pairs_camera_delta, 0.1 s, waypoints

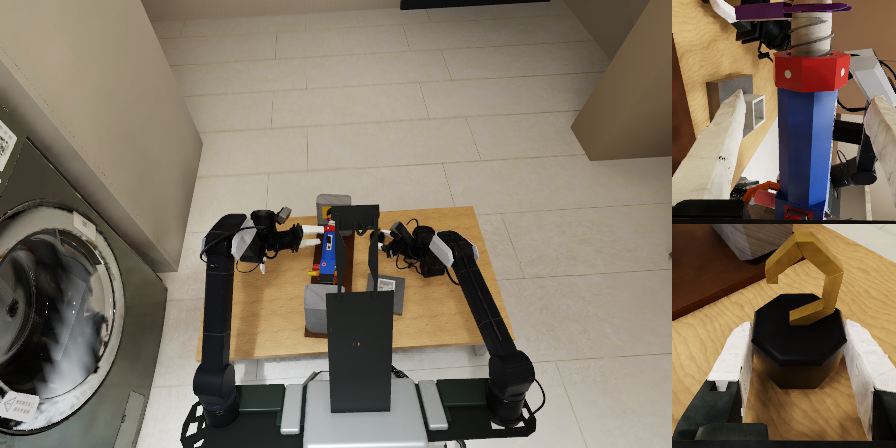R 156 49 1350, -77 -31 56, 60 -65 47, 52. L -59 34 1166, 93 -14 34, 23 -51 -83, 74. Camera 1439, -3 -56 -83

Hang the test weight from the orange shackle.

R: position x=-5 y=-21 z=-15 rotation rx=+4.2 ry=-1.8 rz=+0.2 grip=-40 | L: position x=+0 y=-1 z=+0 rotation rx=+0.3 ry=-0.1 rz=-0.2 grip=+1
